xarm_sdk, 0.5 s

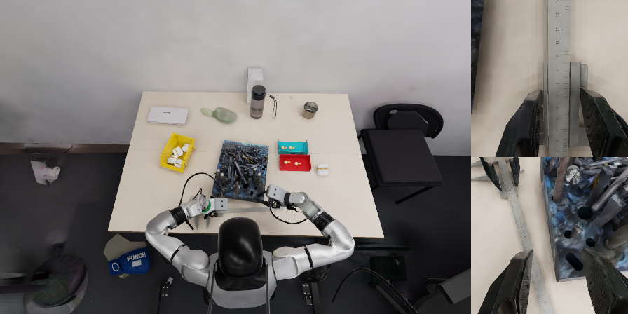R 260 -111 128, 31 75 -58, 94 -34 6, 38. L 241 90 15, 0 -36 -93, -100 1 0, 29. Camera -29 12 1076, 45 -2 -89, -6 -100 -1
right.set_servo_cartesian([259.9, -110.9, 127.9, 174.2, -54.1, 75.1])
right.set_gripper_position(390)
left.set_servo_cartesian([241.5, 89.6, 14.9, -179.9, -21.4, -90.6])
left.set_gripper_position(305)

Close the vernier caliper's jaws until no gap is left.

right.set_servo_cartesian([244.8, -173.8, 52.1, 179.2, -27.9, 86.8])
right.set_gripper_position(397)
left.set_gripper_position(0)
